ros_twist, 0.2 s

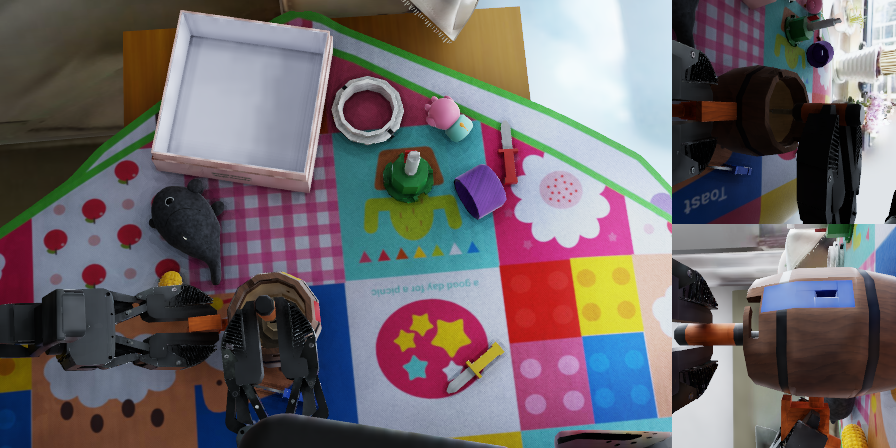R 282 76 163, 100 3 0, -3 100 -2, 20. L 287 152 67, 1 -88 -47, -100 -2 0, 16. Camera 144 16 1115, 23 -2 -97, -9 -100 0

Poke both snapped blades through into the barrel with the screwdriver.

right_twist: {linear: {x: -0.001, y: -0.004, z: -0.015}, angular: {x: 0.01, y: 0.02, z: -0.01}}
right_gripper: {position: 0.000}
left_twist: {linear: {x: 0.000, y: 0.000, z: 0.000}, angular: {x: 0.00, y: 0.00, z: 0.00}}
left_gripper: {position: 0.000}
